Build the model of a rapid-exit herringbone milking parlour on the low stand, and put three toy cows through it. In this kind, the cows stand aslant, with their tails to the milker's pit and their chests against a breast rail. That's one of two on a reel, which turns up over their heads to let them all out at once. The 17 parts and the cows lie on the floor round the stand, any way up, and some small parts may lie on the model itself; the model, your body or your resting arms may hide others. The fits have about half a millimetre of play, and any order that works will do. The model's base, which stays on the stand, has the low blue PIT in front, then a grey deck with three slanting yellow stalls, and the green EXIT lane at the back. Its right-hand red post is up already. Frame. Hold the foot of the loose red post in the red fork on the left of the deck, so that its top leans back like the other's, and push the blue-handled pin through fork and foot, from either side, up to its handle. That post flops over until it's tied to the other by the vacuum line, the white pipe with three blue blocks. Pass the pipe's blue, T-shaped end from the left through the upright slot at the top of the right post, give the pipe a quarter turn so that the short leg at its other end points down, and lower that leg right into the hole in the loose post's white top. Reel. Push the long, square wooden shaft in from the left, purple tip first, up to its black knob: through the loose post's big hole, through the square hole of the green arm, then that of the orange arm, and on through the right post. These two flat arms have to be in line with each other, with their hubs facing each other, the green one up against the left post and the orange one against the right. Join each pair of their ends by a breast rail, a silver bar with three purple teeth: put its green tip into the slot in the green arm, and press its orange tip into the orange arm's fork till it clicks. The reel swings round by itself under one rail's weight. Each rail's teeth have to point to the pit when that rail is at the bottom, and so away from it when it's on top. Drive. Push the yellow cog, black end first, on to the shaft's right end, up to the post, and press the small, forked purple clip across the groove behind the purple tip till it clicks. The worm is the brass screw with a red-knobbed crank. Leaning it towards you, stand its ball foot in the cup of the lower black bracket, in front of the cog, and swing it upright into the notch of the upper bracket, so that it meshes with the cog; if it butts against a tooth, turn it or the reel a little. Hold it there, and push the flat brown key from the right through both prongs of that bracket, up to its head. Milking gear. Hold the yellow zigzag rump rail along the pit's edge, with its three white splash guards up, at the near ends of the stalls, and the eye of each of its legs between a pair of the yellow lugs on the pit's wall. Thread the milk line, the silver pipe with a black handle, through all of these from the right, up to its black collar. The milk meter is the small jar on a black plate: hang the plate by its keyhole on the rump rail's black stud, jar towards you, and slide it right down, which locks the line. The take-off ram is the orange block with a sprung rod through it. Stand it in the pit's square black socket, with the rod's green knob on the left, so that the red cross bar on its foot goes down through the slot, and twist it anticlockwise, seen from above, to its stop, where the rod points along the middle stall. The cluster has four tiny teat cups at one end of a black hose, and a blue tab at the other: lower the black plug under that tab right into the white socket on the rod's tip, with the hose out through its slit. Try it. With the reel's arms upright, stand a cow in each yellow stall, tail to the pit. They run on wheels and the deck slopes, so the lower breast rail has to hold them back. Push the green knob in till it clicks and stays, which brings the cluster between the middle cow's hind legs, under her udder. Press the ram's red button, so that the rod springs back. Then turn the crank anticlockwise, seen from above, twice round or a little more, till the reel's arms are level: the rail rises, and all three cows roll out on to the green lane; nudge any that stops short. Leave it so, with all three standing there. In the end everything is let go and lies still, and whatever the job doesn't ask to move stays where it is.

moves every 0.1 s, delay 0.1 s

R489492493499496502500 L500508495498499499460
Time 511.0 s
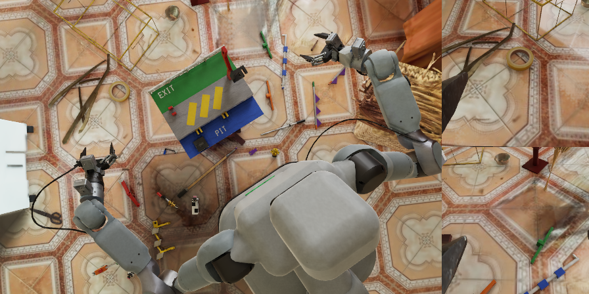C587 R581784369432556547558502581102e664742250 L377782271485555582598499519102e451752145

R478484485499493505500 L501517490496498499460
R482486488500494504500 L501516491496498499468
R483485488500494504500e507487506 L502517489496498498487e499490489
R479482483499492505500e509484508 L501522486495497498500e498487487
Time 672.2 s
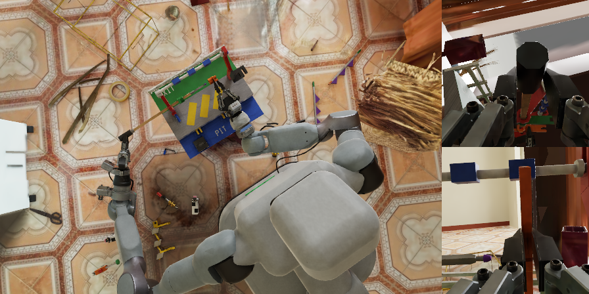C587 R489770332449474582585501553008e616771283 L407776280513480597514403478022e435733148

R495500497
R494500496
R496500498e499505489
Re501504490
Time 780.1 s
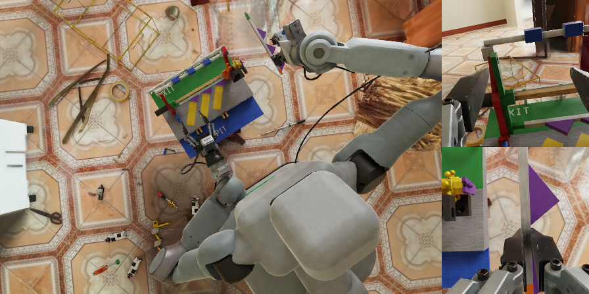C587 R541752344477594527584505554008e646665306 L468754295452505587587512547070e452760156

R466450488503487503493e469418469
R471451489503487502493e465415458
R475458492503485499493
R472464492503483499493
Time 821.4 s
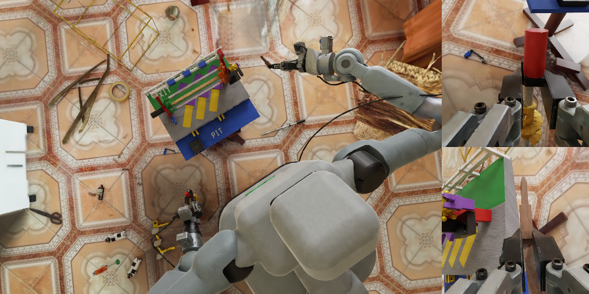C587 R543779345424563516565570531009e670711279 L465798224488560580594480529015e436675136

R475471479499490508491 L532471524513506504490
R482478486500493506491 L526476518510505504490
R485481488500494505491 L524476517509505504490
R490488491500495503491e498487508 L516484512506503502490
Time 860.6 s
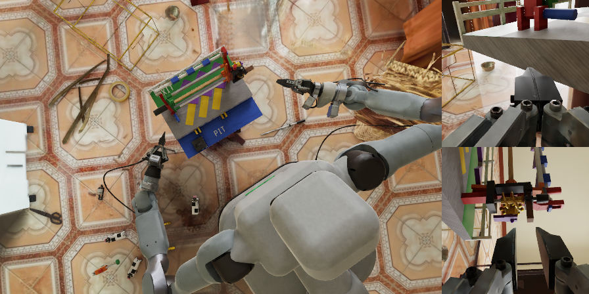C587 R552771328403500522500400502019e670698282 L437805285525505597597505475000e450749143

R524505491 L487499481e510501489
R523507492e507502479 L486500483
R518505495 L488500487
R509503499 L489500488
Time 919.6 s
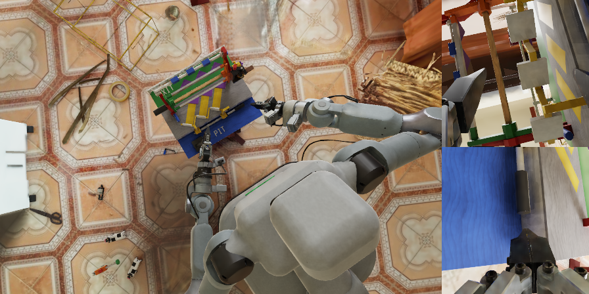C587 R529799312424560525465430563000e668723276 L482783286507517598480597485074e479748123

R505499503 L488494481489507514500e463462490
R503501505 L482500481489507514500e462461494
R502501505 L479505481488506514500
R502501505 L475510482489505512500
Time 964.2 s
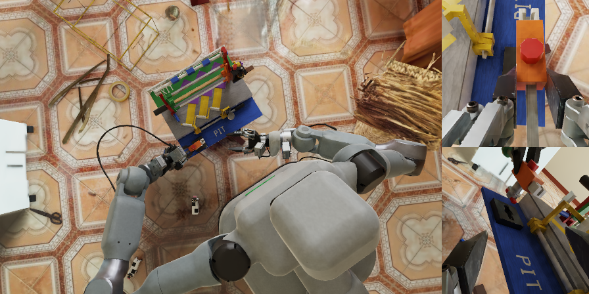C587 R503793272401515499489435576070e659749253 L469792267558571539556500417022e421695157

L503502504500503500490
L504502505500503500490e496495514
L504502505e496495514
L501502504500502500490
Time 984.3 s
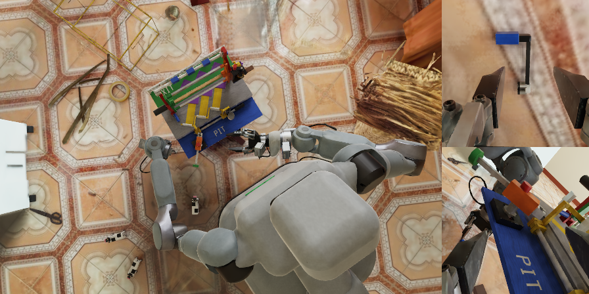C587 R503793272401515499489435576070e659749253 L431873267500600501527499596041e453768184

L502510502e492494503
L498509497499500501500
L499508498
L501506500
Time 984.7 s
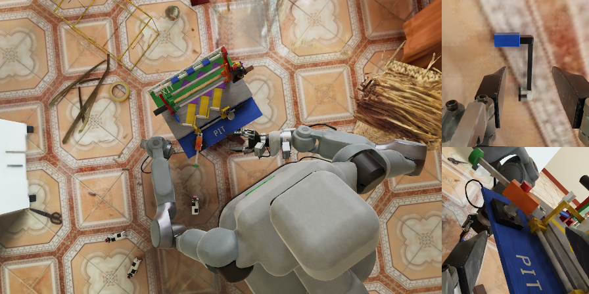C587 R503793272401515499489435576070e659749253 L432877267500600501527499596040e452767186

L503506501
L502507501e495497502
L502507502e494496503
L498504500
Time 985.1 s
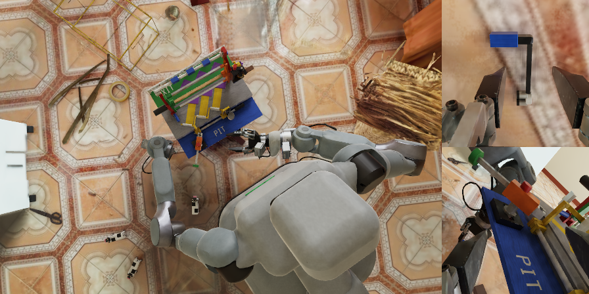C587 R503793272401515499489435576070e659749253 L432879268500600501527499596040e451767187

hold
hold
hold
hold
L501500500501499501460
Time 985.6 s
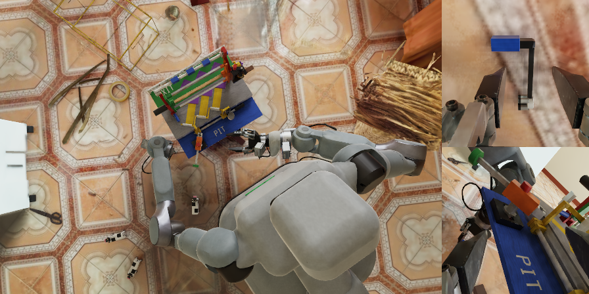C587 R503793272401515499489435576070e659749253 L432880267500600501527499596040e450766187

L501500500501499501460
L502500499500500500473
L499500500500500500492
hold
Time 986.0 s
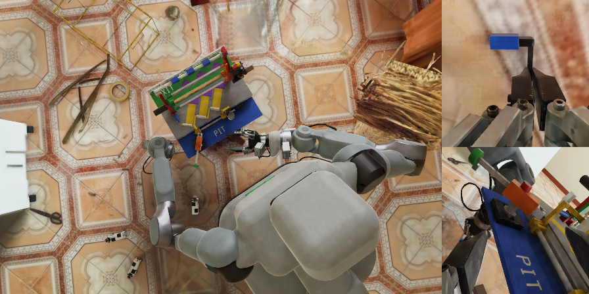C587 R503793272401515499489435576070e659749253 L432880267499600501526499596004e451766187

hold
hold
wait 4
R495483501501499502464 L500481500
R489467502502498504464 L500462500
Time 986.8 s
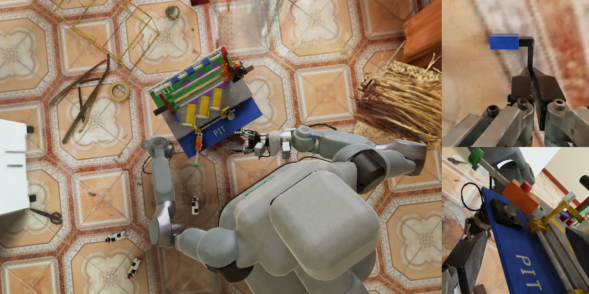C587 R502792272401515499489435576065e659749253 L432879267500600501526499597004e450766186

R485451504504497506474 L493454506502505505497
R484445504505496506492 L490455509503510510497
R483443504505496506500 L491458509504512512497
R483443503505496507500 L491460509504513513497e482481486
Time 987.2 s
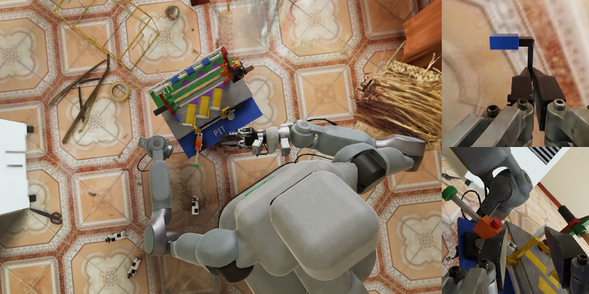C587 R497774273400508495490432572035e658750258 L428861269490599504534500594004e446762180

R485449502504497506500e492505522 L490462508503513514497e481479488
R487455503504497505500e491504522 L489461509504514514497
R493474499502498503500 L492462509504513513497
R497491500 L492465507503513512497
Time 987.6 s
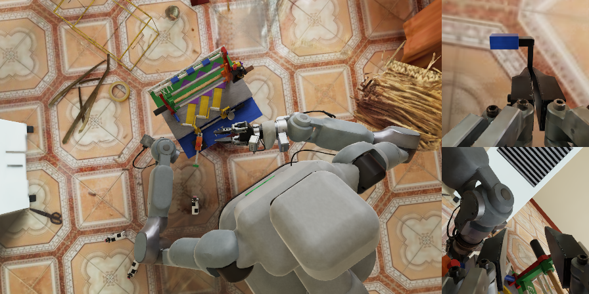C587 R491756274400501491493428569035e654752264 L422846272471595513550504587004e439755175

L497478505502509507497
L495477504502508508497
L492471505503511512497
L497480504502508508497e490485495
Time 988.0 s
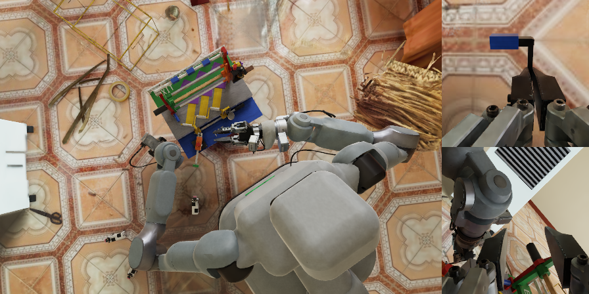C587 R491754274400501491493427568035e654753265 L418834274459589521561509579004e436750171

L499480503502508507497e490484495
L493471505503511512497
L492467505503513514497
L496470504503514513497
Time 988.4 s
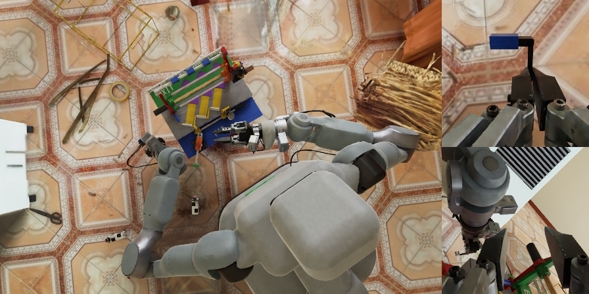C587 R491754274400501491493427568035e654753265 L414823276449580531569517570004e432743167

L496471503503513513497
L497473502502513513497
L500476501502513512497
L499477499502512513497
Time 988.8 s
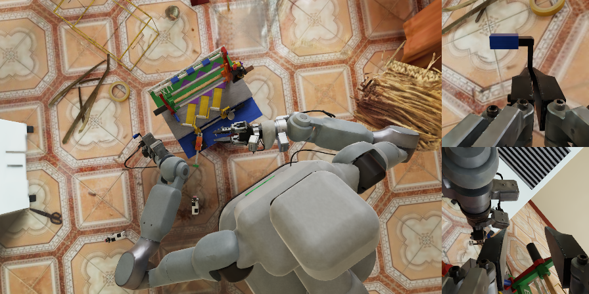C587 R491754274400501491493427568035e654753265 L411810278441567545577529557004e430736161

L500479498503512513497
L502481498502513512497
L503484496502513513497
L504484496503513513497
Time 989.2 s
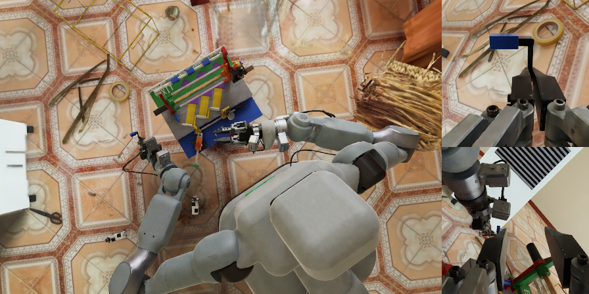C587 R491754274400501491493427568035e654753265 L410801279439554558579540545004e429728155

L506491493501512512497
L506491493501512513497
L510495491502512513497
L511499489502512512497
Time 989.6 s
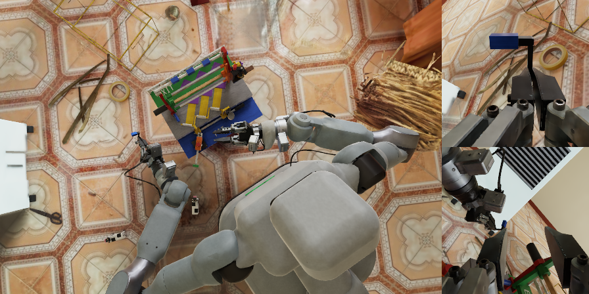C587 R491754274400501491493427568035e654753265 L412793278443536573576557531004e428720149

L512504487501512512497
L511504486501512513497
L512504486501511513497
L510502487501511514497
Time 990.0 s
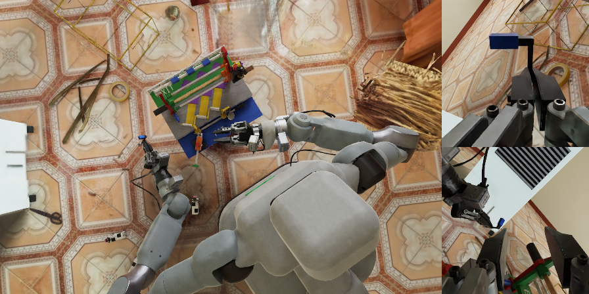C587 R491754274400501491493427568035e654753265 L418791275452523585569570520004e429716146

L510501489502512514497
L508500489502511514497
L507498489502511513497
L508496491502511513497
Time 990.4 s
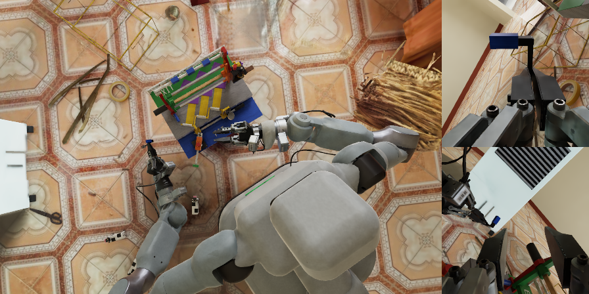C587 R491754274400501491493427568035e654753265 L424789272465510593556582512004e429714145

L506495492502511514497
L506493493503511514497
L504491493503511515497
L504490495503511514497
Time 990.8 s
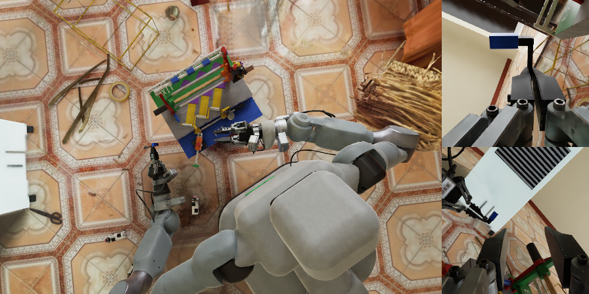C587 R491754274400501491493427568035e654753265 L429785270482500598539592508004e429711144

L502487497503511514497
L503485498503511515497
L501482499504510515497
L501481500504511514497
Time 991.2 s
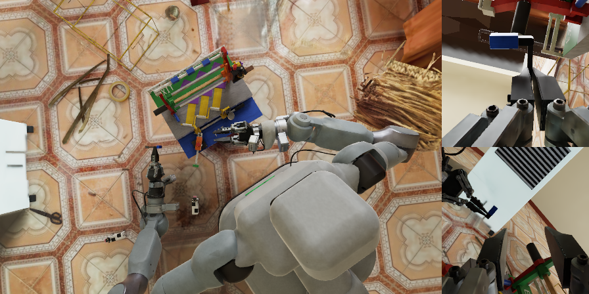C587 R491754274400501491493427568035e654753265 L433779269501493600521598507004e429709143

L501481501504511514497
L500480501504510515497
L503481502504511514497
L505481503504512514497
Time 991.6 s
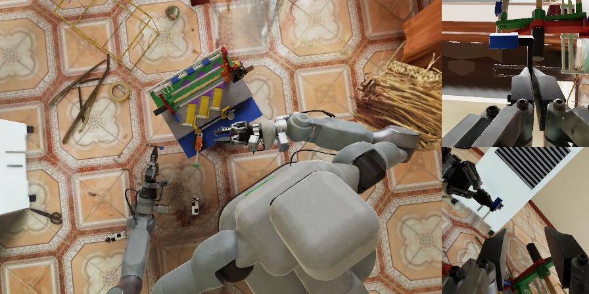C587 R491754274400501491493427568035e654753265 L436771269520490597502599510004e429706143

L507483505504511514497
L508483505504511514497
L511484505504512514497
L510485506504511514497
